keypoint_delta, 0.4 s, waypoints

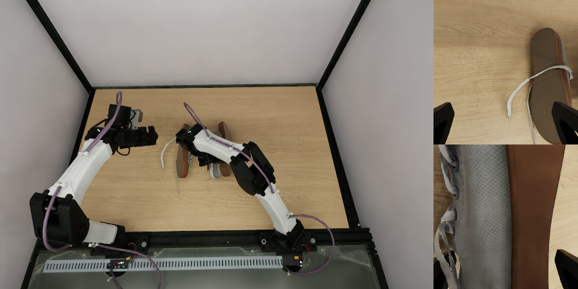R 13 927 462, 46 86 20, 89 -46 -8, 92. L -278 808 493, 21 84 50, 97 -23 -2, 92. Camera 978, 0 87 50, 100 1 0

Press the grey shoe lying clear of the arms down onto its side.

R512390479416481537447547534 L501499499498502500498499501
